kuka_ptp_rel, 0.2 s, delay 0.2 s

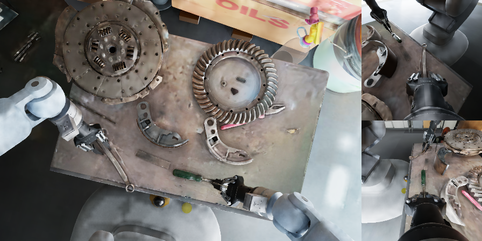R joints 3 19 -86 106 27 1 -23, 253 -164 15, 0 61 -79, 100 0 0, 7. L joints 24 -33 35 -90 0 -21 74, 265 200 14, -38 -43 -82, -74 67 0, 30. Camera 362 -36 995, 6 2 -100, 25 -97 -1

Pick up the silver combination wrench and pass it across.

R: PTP_REL {A1 0.03, A2 -0.08, A3 0.03, A4 0.21, A5 0.02, A6 0.07, A7 0.06}
R: GRIP(19.5)
L: PTP_REL {A1 -1.39, A2 0.47, A3 2.33, A4 -0.22, A5 -0.44, A6 0.13, A7 -1.26}
L: GRIP(0.0)
